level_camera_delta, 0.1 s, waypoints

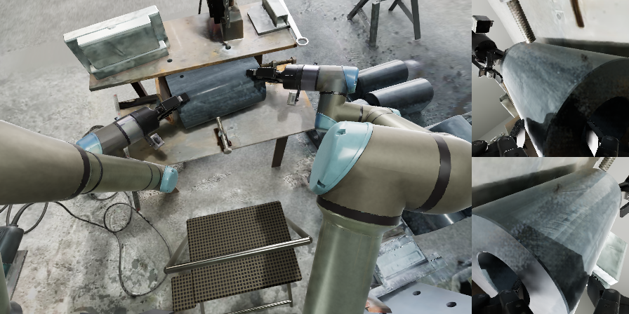R 20 601 611, -93 19 32, -34 -77 -54, 70. L -208 602 511, 65 25 72, -56 79 23, 70. Camera 730, -5 89 45, 100 5 0

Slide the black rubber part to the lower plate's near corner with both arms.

R498503500 L503500503500500500501
